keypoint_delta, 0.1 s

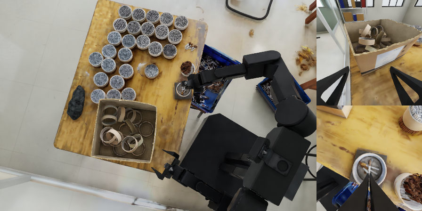R 165 1367 326, -50 86 -12, -22 1 98, 2. L 5 1276 -66, -79 37 49, 53 1 85, 99. Camera 1413, 0 99 16, 100 0 0

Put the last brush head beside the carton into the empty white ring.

R500499500503500483496500518 L500498502
